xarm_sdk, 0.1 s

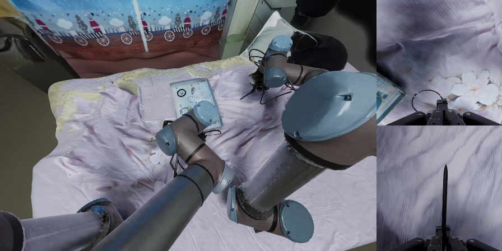R 605 -458 109, 4 -11 -99, 94 35 0, 6. L 388 58 136, 11 38 -92, -67 71 22, 1. Camera 163 37 785, 40 -9 -91, -21 -98 0
right.set_servo_cartesian([605.1, -458.5, 109.5, 179.8, 6.8, 110.7])
right.set_gripper_position(61)
left.set_servo_cartesian([387.9, 58.4, 136.0, 166.8, 19.6, -141.6])
left.set_gripper_position(11)

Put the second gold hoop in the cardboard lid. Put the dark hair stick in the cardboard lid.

right.set_servo_cartesian([604.8, -458.5, 110.0, 179.8, 7.0, 110.7])
right.set_gripper_position(0)
left.set_servo_cartesian([389.1, 57.9, 136.3, 166.7, 19.7, -141.6])
left.set_gripper_position(3)
